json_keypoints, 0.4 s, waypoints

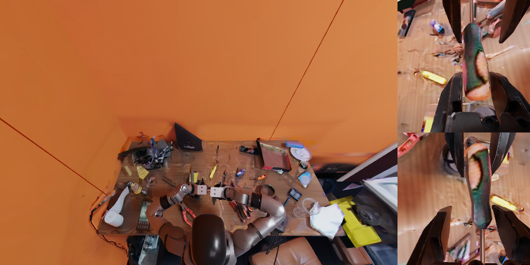R 259 -44 169, 35 50 -79, 93 -5 37, 45. L 270 6 165, 22 -73 -65, -93 5 -37, 27. Camera -65 17 1072, 65 4 -76, 3 -100 -3
{"right": {"points": [217.4, -104.7, 264.2, 228.9, -42.4, 157.3, 288.9, -45.9, 181.3]}, "left": {"points": [243.7, 93.9, 242.6, 248.3, 7.5, 156.1, 292.1, 5.2, 173.7]}}

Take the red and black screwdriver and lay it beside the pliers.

{"right": {"points": [214.8, -107.2, 268.0, 228.7, -45.3, 161.0, 289.0, -49.9, 186.3]}, "left": {"points": [244.7, 94.5, 242.1, 259.6, 7.4, 160.4, 278.2, 6.2, 167.5]}}
